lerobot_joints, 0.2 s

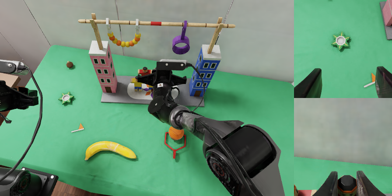R joints 45 117 -68 62 -39 -44, 464 -22 166, 92 16 -35, 17 -99 0, 17. L joints 6 42 -43 0 54 0, 213 327 269, 64 7 -77, 10 -100 -1, 51. Camera 10 -66 724, 49 11 -86, 21 -98 0
{"right_j1.pos": 44.8, "right_j2.pos": 116.7, "right_j3.pos": -68.1, "right_j4.pos": 61.5, "right_j5.pos": -39.0, "right_j6.pos": -44.0, "right_grip.pos": 17, "left_j1.pos": 5.8, "left_j2.pos": 42.3, "left_j3.pos": -42.7, "left_j4.pos": 0.2, "left_j5.pos": 54.3, "left_j6.pos": 0.0, "left_grip.pos": 52}

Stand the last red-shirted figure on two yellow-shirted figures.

{"right_j1.pos": 44.7, "right_j2.pos": 117.9, "right_j3.pos": -67.9, "right_j4.pos": 60.0, "right_j5.pos": -39.9, "right_j6.pos": -42.0, "right_grip.pos": 0, "left_j1.pos": 5.8, "left_j2.pos": 42.3, "left_j3.pos": -42.7, "left_j4.pos": 0.2, "left_j5.pos": 54.3, "left_j6.pos": 0.0, "left_grip.pos": 52}
